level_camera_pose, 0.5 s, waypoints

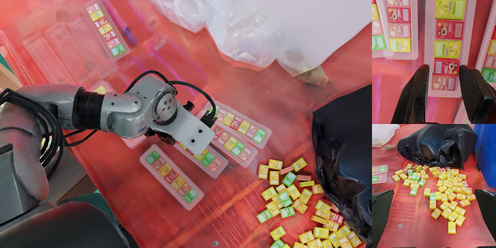R 73 762 -127, 72 32 62, 65 -2 -76, 82. L -16 892 156, 21 96 -19, -61 -2 -79, 29. Camera 933, 0 98 19, 100 0 0
R518690218572532562565498424082 L496723289521596481439498421029

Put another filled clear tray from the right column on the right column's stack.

L496722290522596483439500421000
